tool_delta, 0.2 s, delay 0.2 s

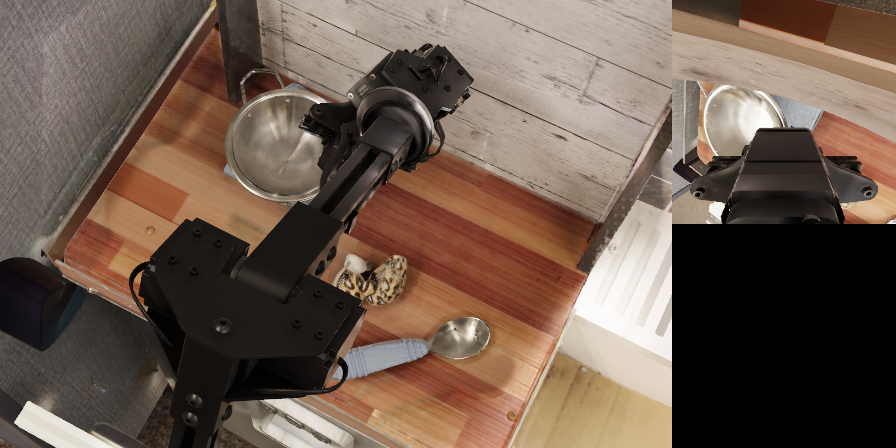R 5 800 381, -41 91 8, 89 42 -18, 8. Camera 864, 0 93 37, 100 0 0

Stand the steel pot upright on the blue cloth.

R508514513500506511492
